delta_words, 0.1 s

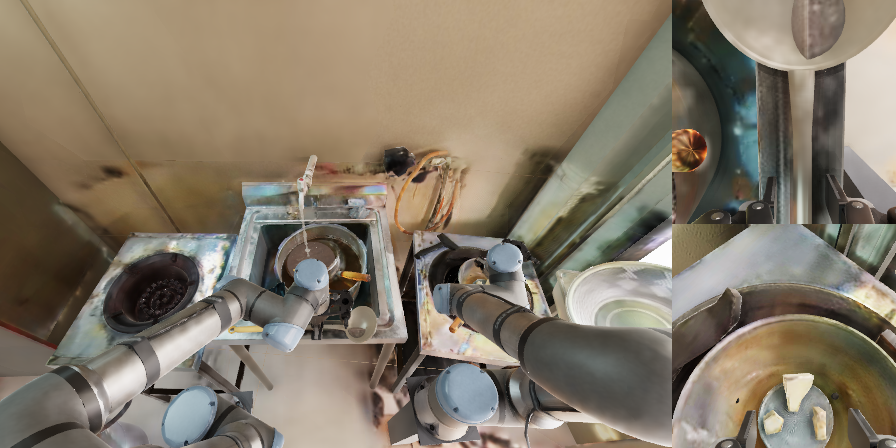R 534 859 498, 39 87 32, 63 0 -78, 65. L -58 863 331, 0 100 0, 1 0 -100, 36. Camera 951, 0 76 65, 100 1 0

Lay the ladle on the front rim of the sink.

R right 0 open 1 L up 13 open 8
